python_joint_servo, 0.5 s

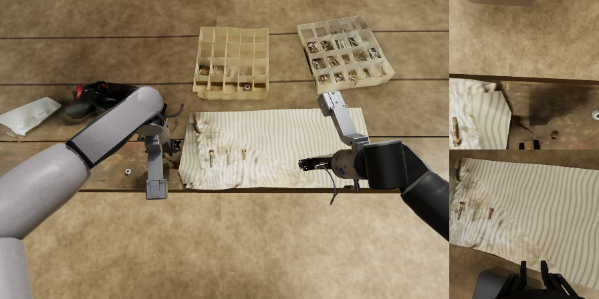R joints 70 58 -72 -99 127 52 -43, 505 -185 111, 40 28 -87, 24 -95 -20, 20. L joints -93 22 116 -56 18 -46 -53, 567 166 34, 16 2 -99, -8 100 0, 12. Camera 156 -7 858, 46 2 -89, 1 -100 -2
right.servo_j([1.224, 1.020, -1.251, -1.735, 2.217, 0.907, -0.756])
right.gripper.move(0.020)
left.servo_j([-1.630, 0.383, 2.029, -0.981, 0.309, -0.804, -0.922])
left.gripper.move(0.012)

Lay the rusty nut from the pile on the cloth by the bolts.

left.servo_j([-1.638, 0.355, 2.019, -1.018, 0.278, -0.761, -0.956])
left.gripper.move(0.005)
